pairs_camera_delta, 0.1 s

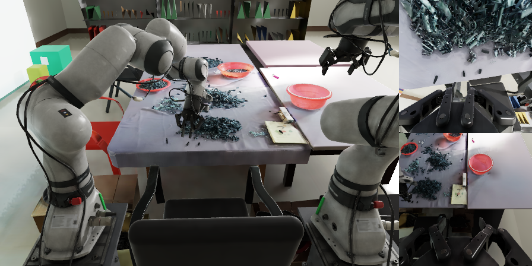R 476 -206 985, -2 57 82, 100 -1 3, 89. L -58 9 1261, -18 97 -15, 96 14 -25, 32. Camera 680, 0 -87 -50

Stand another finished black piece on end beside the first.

L: position x=+5 y=+0 z=+2 rotation rx=-0.5 ry=-2.6 rz=-0.9 grip=-1
